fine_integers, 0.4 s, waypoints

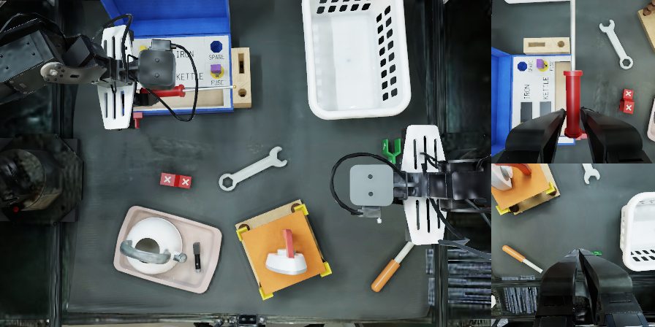R -5 -206 277, 0 24 -97, 100 1 1, 0. L 151 161 213, 1 -38 -92, -100 -2 -1, 16. Camera 0 -2 857, 4 1 -100, 0 -100 -1
-548,-20606,27734,-20779,-21082,-2606,0,15082,16068,21302,20234,-19924,4103,1560

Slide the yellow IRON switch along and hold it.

-559,-20601,27722,-20773,-21071,-2622,0,17501,20887,10249,21519,-20873,1875,0
